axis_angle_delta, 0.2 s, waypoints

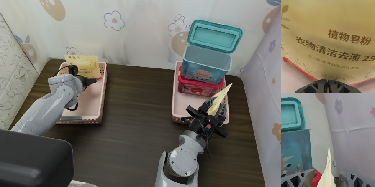R 414 -324 153, 88 -47 6, -45 -87 -19, 27. L 511 233 33, 69 17 -70, 32 -94 9, 0. Camera 47 -128 703, 54 11 -83, 18 -98 -2

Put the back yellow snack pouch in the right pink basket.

right position: 0.0 0.0 -0.2; rotation: 0.13 0.74 0.67 0.6; gripper: 3.0
left position: 0.6 0.0 -0.2; rotation: -0.70 -0.42 0.58 0.2
